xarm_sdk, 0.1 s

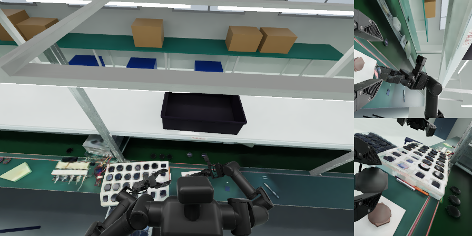R 296 -41 104, -12 86 -50, 52 -38 -77, 54. L 269 124 201, 42 -90 -10, -91 -42 1, 74. Camera -75 75 1310, 63 1 -78, 5 -100 2
right.set_servo_cartesian([295.6, -41.3, 103.9, -123.2, -23.5, 22.4])
right.set_gripper_position(422)
left.set_servo_cartesian([269.3, 124.0, 201.2, 176.3, -84.0, -61.3])
left.set_gripper_position(585)

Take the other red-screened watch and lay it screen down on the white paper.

right.set_servo_cartesian([289.3, -60.0, 85.9, -144.4, -28.5, 36.7])
right.set_gripper_position(333)
left.set_servo_cartesian([269.2, 124.2, 201.0, 176.2, -84.0, -61.2])
left.set_gripper_position(589)
